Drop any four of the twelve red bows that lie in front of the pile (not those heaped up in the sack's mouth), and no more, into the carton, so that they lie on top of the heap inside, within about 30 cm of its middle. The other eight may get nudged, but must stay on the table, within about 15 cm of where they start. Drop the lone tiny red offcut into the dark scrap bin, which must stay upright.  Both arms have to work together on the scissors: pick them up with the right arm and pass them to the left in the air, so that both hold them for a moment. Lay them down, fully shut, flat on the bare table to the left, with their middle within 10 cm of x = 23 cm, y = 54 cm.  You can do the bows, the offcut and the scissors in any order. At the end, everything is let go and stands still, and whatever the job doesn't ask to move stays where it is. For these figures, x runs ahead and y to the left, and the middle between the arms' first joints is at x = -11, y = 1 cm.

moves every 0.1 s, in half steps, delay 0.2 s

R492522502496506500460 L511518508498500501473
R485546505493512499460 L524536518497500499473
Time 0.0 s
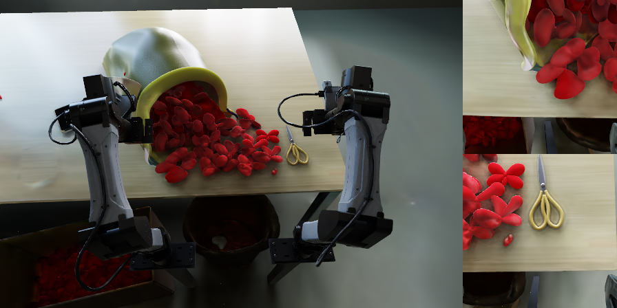C557 R566646370497587550600501504098 L430649365497589546600501504098

R478564506491520500465 L533556524496500500486
R479568503491528500483 L536560525496498500500
R481568502491532500492 L536562525496496500500
R482568504492534497500 L536560525496494500500
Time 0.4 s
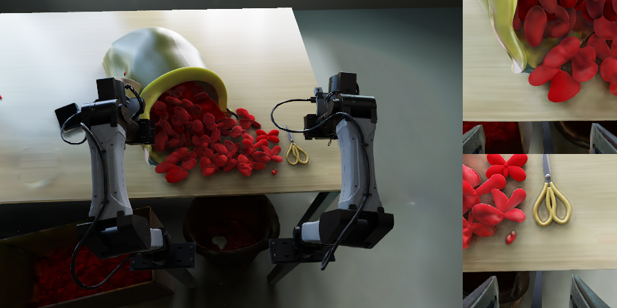C557 R563655371497589545600502502046 L434655368499590544600500502071

R482568504492534497500 L534562526494494501500
R483568506491536500500 L535566528494494501500
R484570508491536500500 L533570529491494500500
R482576509489536501500 L535570528491494500500
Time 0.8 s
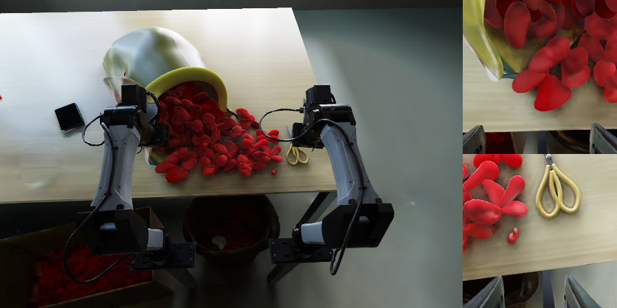C557 R558668372502592539599502490042 L441665373500591542600500501071

R482580509488534499500 L536570529492494502500
R482578509489534501500 L535570528492494502500
R480578509489534501500 L535570528492494502500
R479578508489534501500 L535570528494494501500
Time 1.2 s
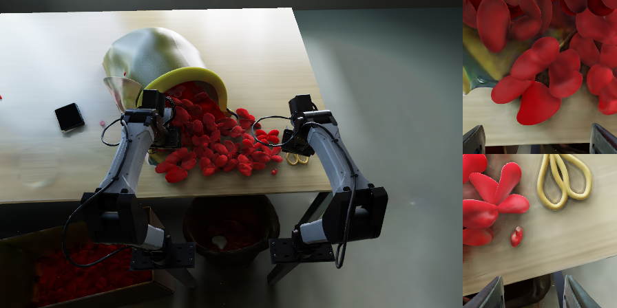C557 R554681373506595532597501476042 L448677378500593538600499500071

R477578508489532501500 L537570527494494501500
R477578508489532501500 L536572525492496502500
R487552506494524501500 L521550517495496503500
R488548503496524500500 L514536511496496502500
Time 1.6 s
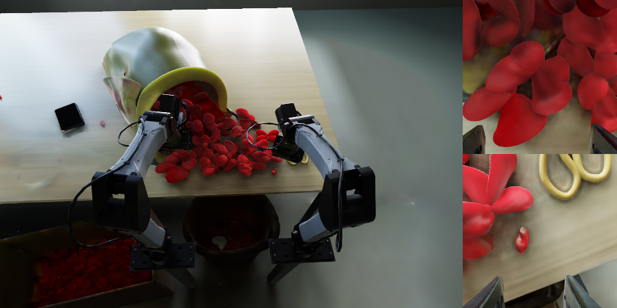C557 R549695374509597524593501463042 L455688383501594535600499501071

R487542506498522501500 L509524509
R485548505494520501500 L511524510499496503500
R492536502495516498500 L507522506
R491530504497514499500 L502516504
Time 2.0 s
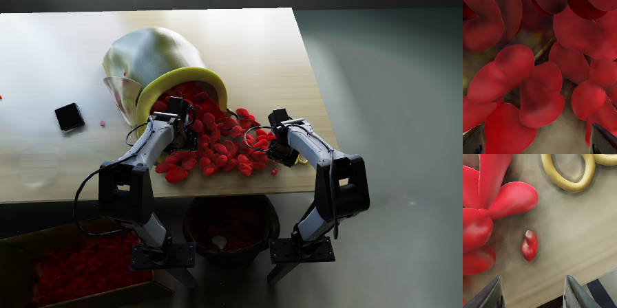C557 R547703375509598519589501454042 L458693385501594533600499501071

R491526504498512501500 L500508504
R491526504497510499500 L499506503
R492526502497508499500 L499506503
R490522502497508499500 L499506503
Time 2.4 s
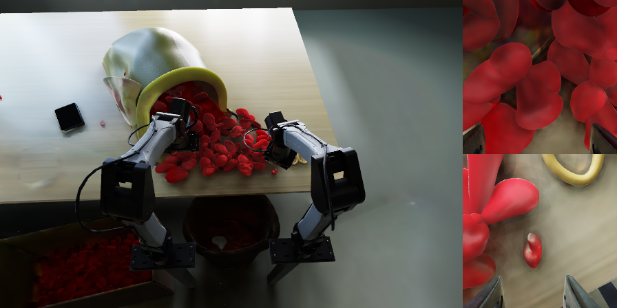C557 R546708376510598516586500449042 L459694385500595532600499502071

R492522502497508499500 L498508501
R490522502498508501500 L500506500
R490520502498508501500 L500504500
R494516501498506501500
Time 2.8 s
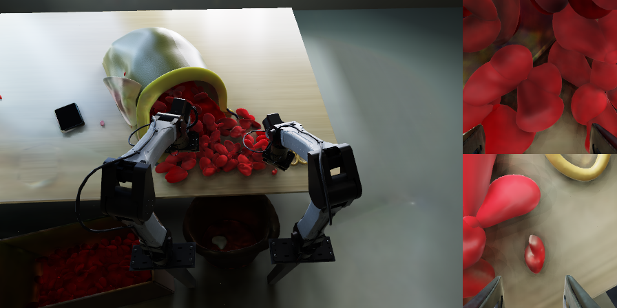C557 R545711376510598515584499446042 L459695386499595532600500503071

R494510501
R494506501
R496506500
R496506500
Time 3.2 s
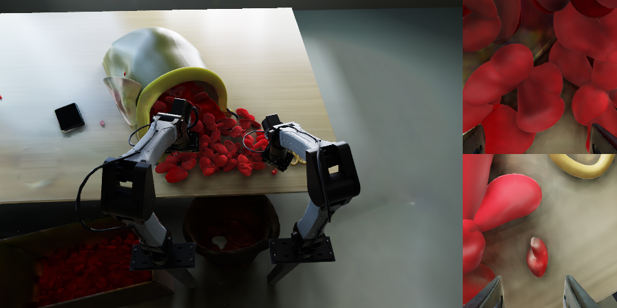C557 R544713376510599514583500444042 L459695386499595532600500503071

R496506500
R496506500
R497504499
hold
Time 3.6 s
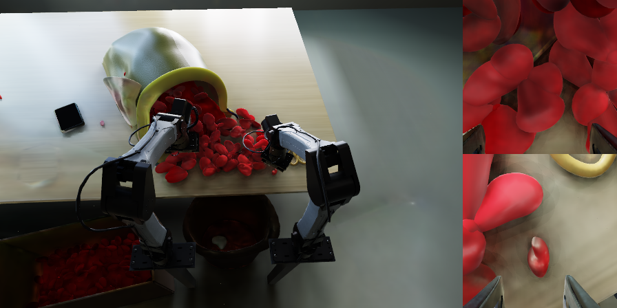C557 R544713376510599514583500444042 L459695386499595532600500503071

hold
hold
hold
R503506501
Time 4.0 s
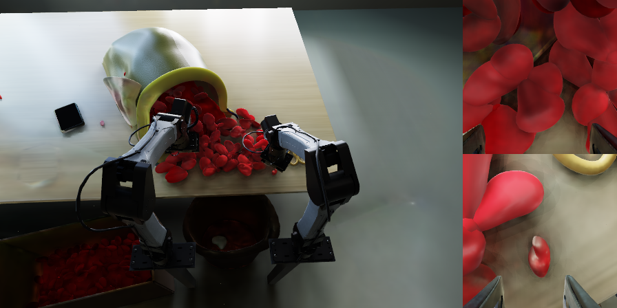C557 R544713376510599514582500443042 L459695386499595532600500503071

R503512501500496500500
R504516498
R507516497497494499500
R507516497497494499500
R508516498499492498500
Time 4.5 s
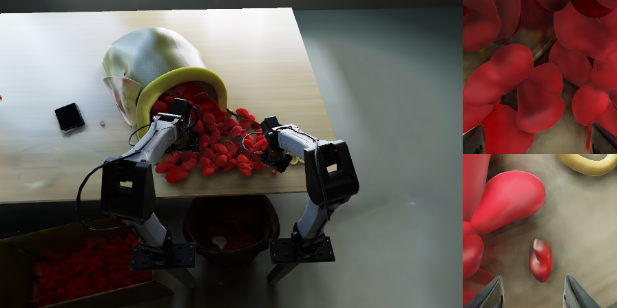C557 R544715376510599514582500443042 L459695386499595532600500503071

R508516498499492498500
R508516498497494499500
R506516499
R506516499
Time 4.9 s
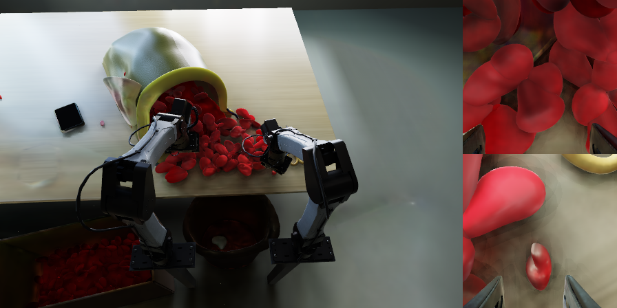C557 R544718375510599514584500445042 L459695386499595532600500503071

R504510500
R504512500
R504514500
R506516499
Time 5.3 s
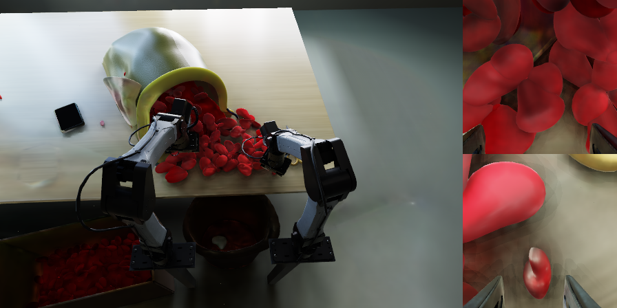C557 R544721375510599514584499445042 L459695386499595532600500503071

R505518497
R504516500
R506518499
R506518499
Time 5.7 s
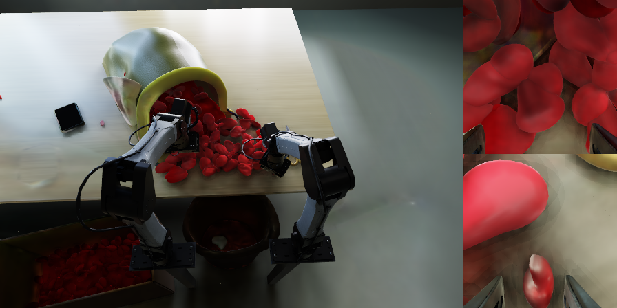C557 R544723375510599514584499445042 L459695386499595532600500503071

R500500500500500500500
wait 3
R503500501500500500495
R503500501500500500495
R503500501500500500490
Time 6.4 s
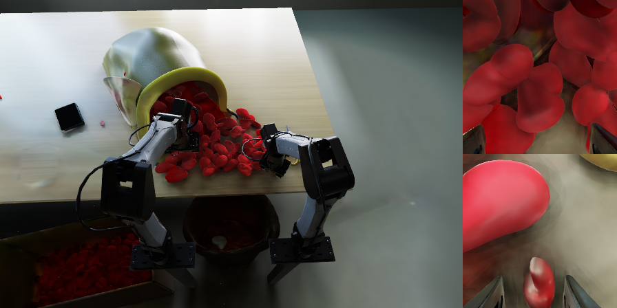C557 R544724376510599514584500446041 L459695386499595532600500503071

R503500501500500500490
R503500501500500500490
R500500500500500500490
R500500500500500500490
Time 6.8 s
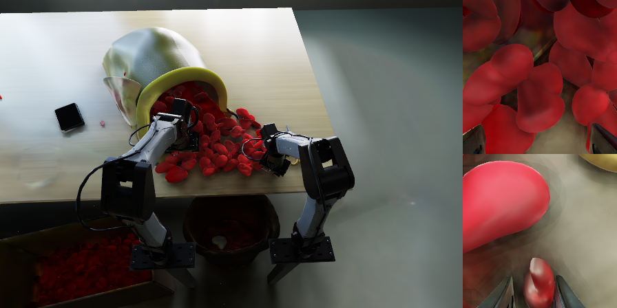C557 R544724376510598514584500446028 L459695386499595532600500503071

R500500500500500500490
R500500500500500500491
R500500500500500500492
R500500500500500500492
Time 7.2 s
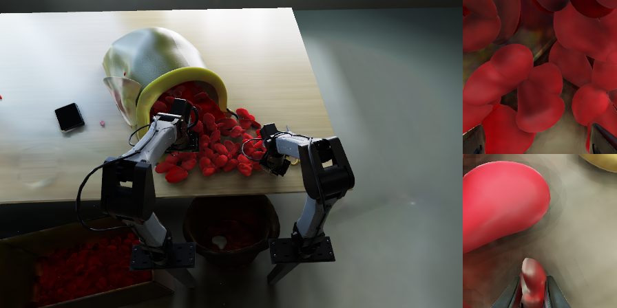C557 R544724376510598514584500446017 L459695386499595532600500503071

R500500500500500500495
R500500500500500500495
R491456500500500500505
R484410499
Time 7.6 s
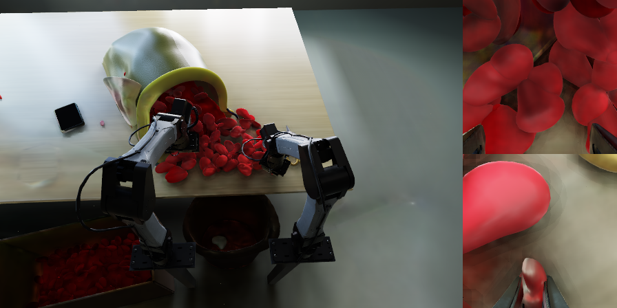C557 R544724376510598514584500446016 L459695386499595532600500503071

R484412512505500502500
R478426542520500506500
R484454532516502506500
R488468521511502504500
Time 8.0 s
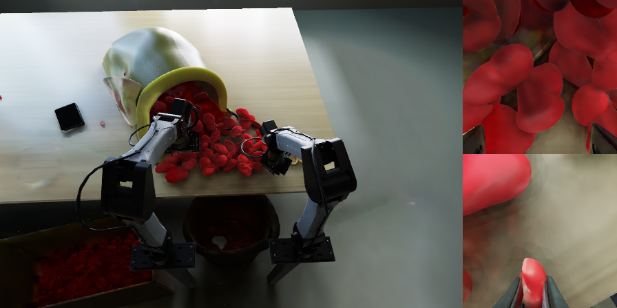C557 R544717373511599509584495446016 L459695386499595532600500503071

R488468521511502504500
R488468521511500504500
R490472516510500502500
R494480510507500501500
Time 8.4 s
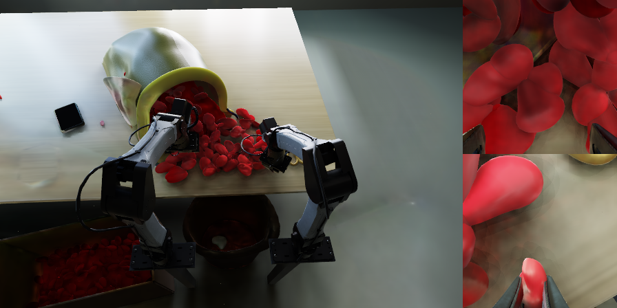C557 R543716375510599511584497446016 L459695386499595532600500503071

R498490505
R501496502
hold
hold
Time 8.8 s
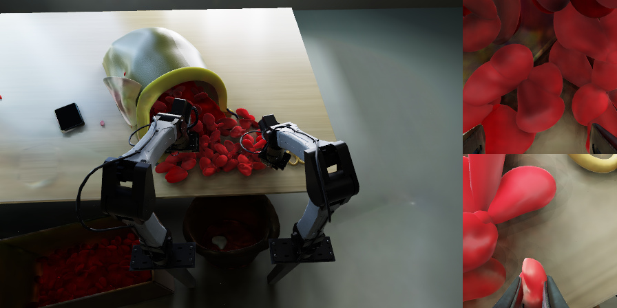C557 R542713376509598515584500445016 L459695386499595532600500503071

L502522499
L501544497499502498500
L500572491
L500584487494504501500
L500588487494502501500
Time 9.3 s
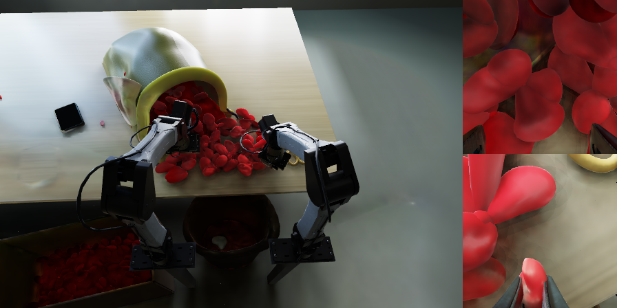C557 R542713376509598515584500445016 L459699387499594534600500503071

L499586487494502501500
L499580489
L499574489
L499558489
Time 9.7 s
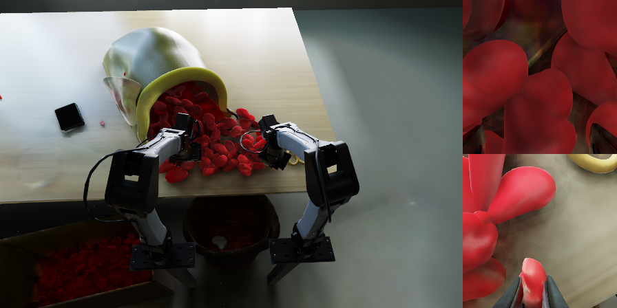C557 R542712376510598515584500445016 L459713387499594534600500503071

L499544489
L500524491498502501495
L499512494498502501495
L499506494498502501494
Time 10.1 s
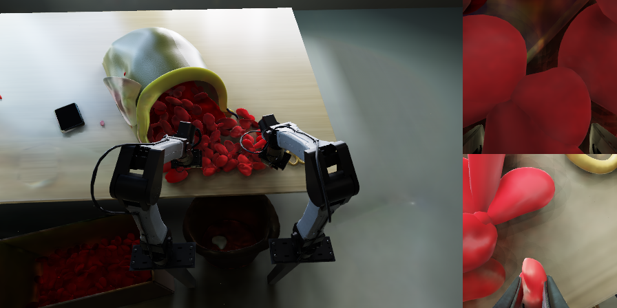C557 R542712376510598515584500445016 L459722386499595533600500503070

L500506496498502501494
L500506496498502501494
L500506496498502501494
L500504496498502501494
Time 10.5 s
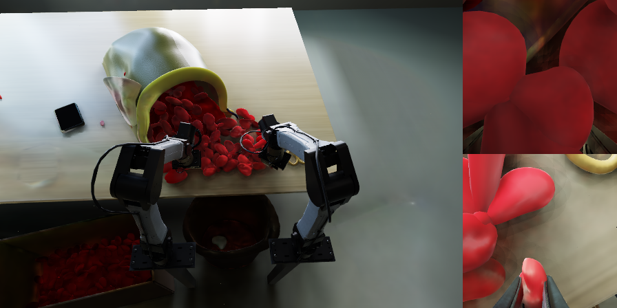C557 R542712376510598515584500445016 L459722386499595533600500503062

L500502496498502501494
L501502497500502500494
L501502497500500500494
L501500497500500500494
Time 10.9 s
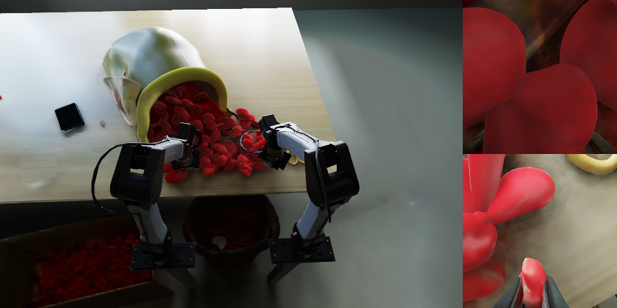C557 R542712376510598515584500445016 L459723386499595532600500502055

L501500497500500500494
L501500497500500500495
L500500500500500500507
L500474500
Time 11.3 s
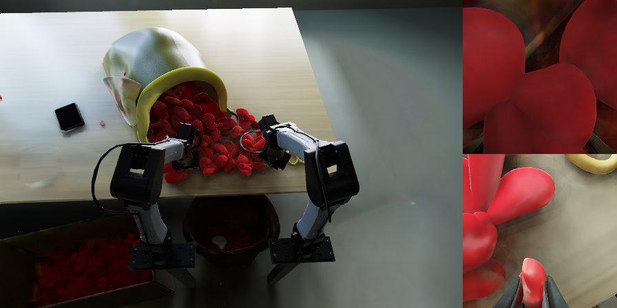C557 R542712376510598515584500445016 L459723385499595532600500502052

L500450500
L499404503
L501362517510498498500
L486336522518490496500
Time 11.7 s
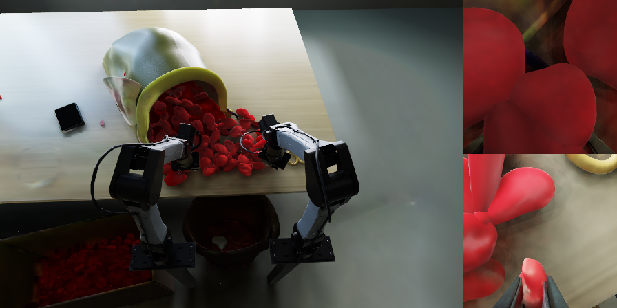C557 R542712376510598515584500445016 L458722381498597526600502502052

L467336509521482497500
L445354486518474496500
L426364475516466497500
L433384481517468499500
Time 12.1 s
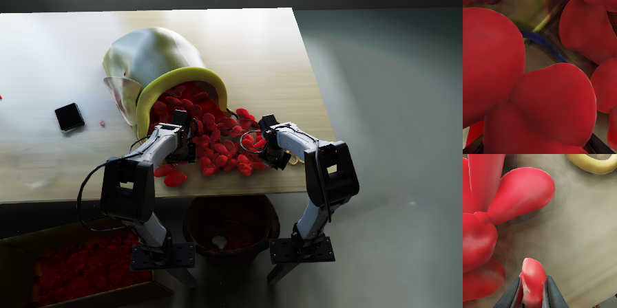C557 R542712376510598515584500445016 L456703378498597525600501504052

L446400488517474499500
L464432499513482500500
L477452507512488501500
L487464510510492502500
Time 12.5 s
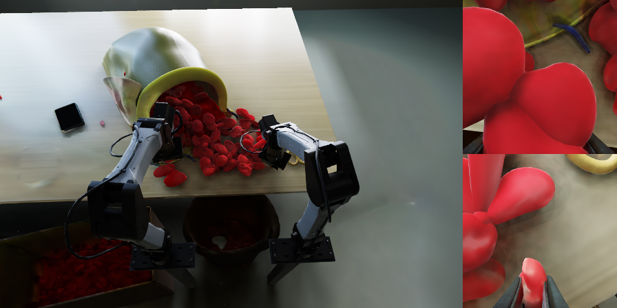C557 R542712376510598515584500445016 L447689373495596527599500517052

L486466509510492502500
L487466510510492502500
L487466510510492502500
L488472508510494502500
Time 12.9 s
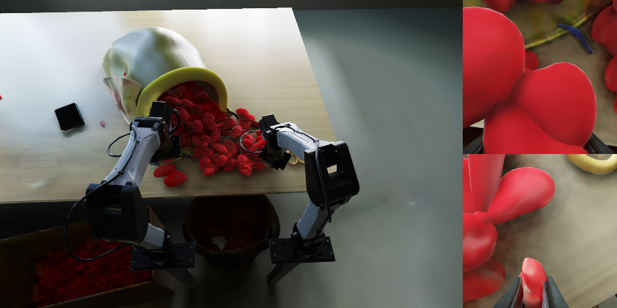C557 R542712376510598515584500445016 L446687373495596527598500518052

L490482502507496501500
L494490501
L496496502
hold
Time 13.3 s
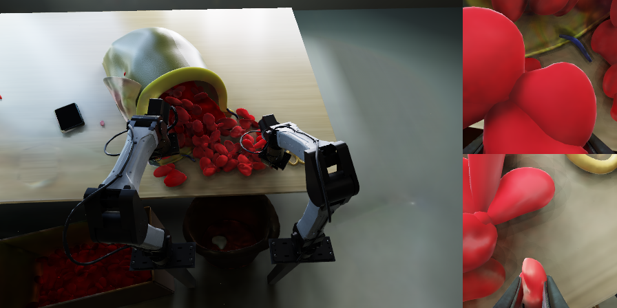C557 R542712376510598515584500445016 L445684374494595531598500521052

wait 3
L479500492497492499500
L457500483495484498500
L437500474492476497500
L432498472494474496500
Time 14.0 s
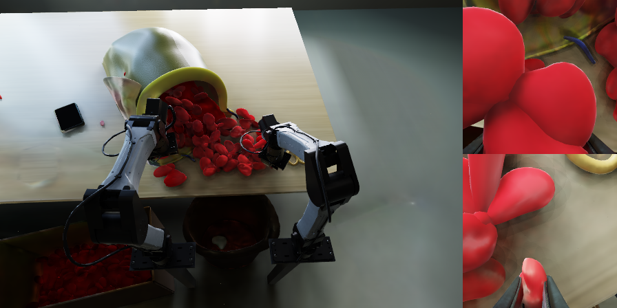C557 R542712376510598515584500445016 L442684373493595530597500524052

L429498472496472495500
L431498471495474494500
L433500470495476494500
L435500471495478494500
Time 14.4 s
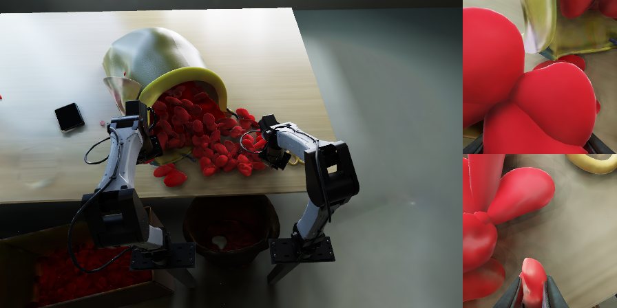C557 R542712376510598515584500445016 L429684368488596524591501542052

L436504468495480494500
L437506465494482492500
L438512463494486492500
L439514465494488492500
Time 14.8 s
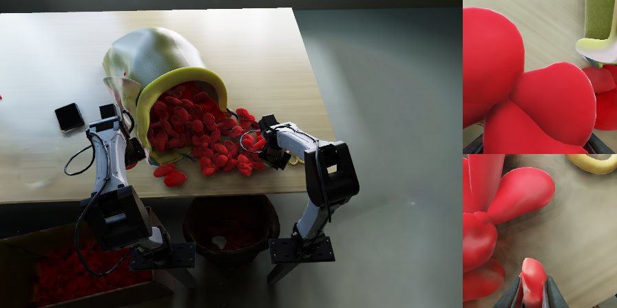C557 R542712376510598515584500445016 L415683361485597519582502557052

L441520464496492491500
L442522461495492489500
L445526459496496491500
L445528459496498491500
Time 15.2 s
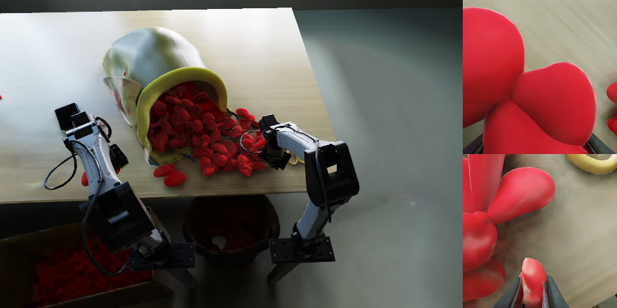C557 R542712376510598515584500445016 L402683354484598515574501568052

L447530459496500491500
L446534457497502493500
L447534459498504492500
L448536456498504492500
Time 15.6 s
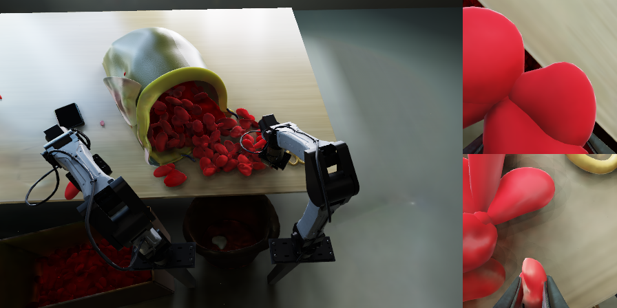C557 R542712376510598515584500445016 L391685344484598512568502574052

R495502494498498501500 L448538456500504491500
R489502485498496501500 L446538457500504491500
R473502462497490504500 L447536459501506493500
R462504438495484503500 L445534459501506493500
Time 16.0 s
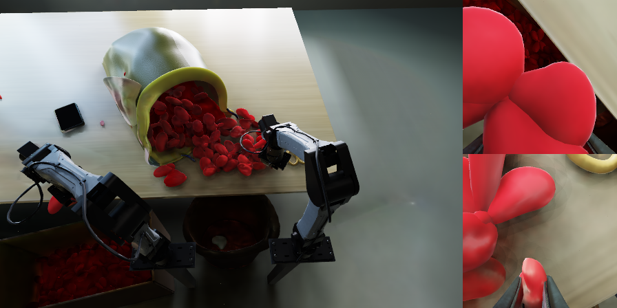C557 R541712376510598515584500446016 L381688335485598510564502577052

R458512416490482502500 L442528461502504495500
R458522407487482501500 L440526462503504496500
R459524409486484502500 L438528463505504496500
R459524409486484502500 L439528460505504496500
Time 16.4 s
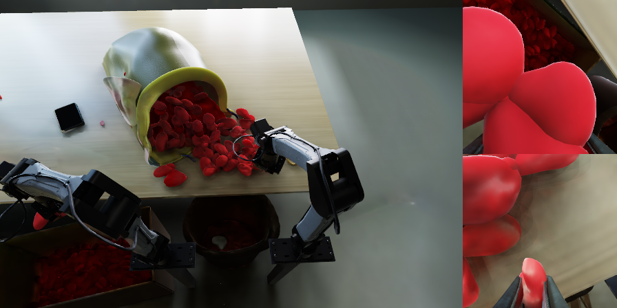C557 R534710369507598517590502456016 L371691325486599508560502580052

R461522408486486502500 L437530461505502496500
R463524407486486502500 L437530461505502496500
R464524409487486501500 L437530461505502496500
R468524413487488500500 L441530464505502496500
